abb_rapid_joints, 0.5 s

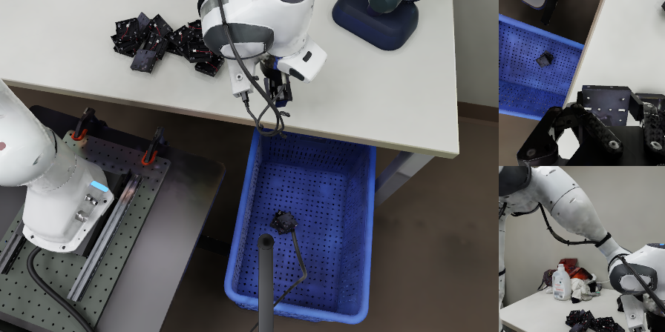R joints -27 6 -24 -137 18 145 -3, 335 -385 114, 14 5 -99, 88 44 15, 63. Camera -152 -481 831, 37 12 -92, 30 -95 0
MoveAbsJ [-27.1,6.1,-24.0,-137.0,17.9,144.8,-2.9], vmax, fine, tool0;
g_MoveTo 63.0;

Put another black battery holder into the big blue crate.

MoveAbsJ [-37.3,14.0,-31.9,-127.1,10.8,139.6,-2.7], vmax, fine, tool0;
g_MoveTo 23.0;
